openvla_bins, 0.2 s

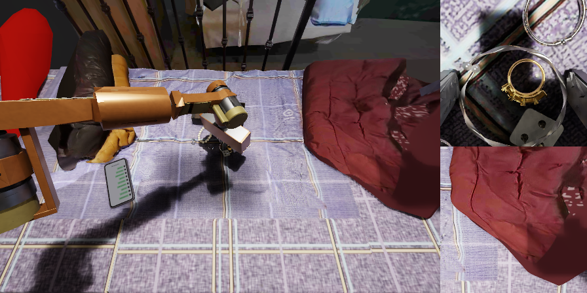R 461 -115 348, 0 18 98, 100 -3 0, 84. L 29 -7 630, 12 39 91, 76 55 -34, 55. Camera 586, 0 -45 -89

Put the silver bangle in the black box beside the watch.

128 128 128 128 128 128 254 124 115 118 131 127 118 163
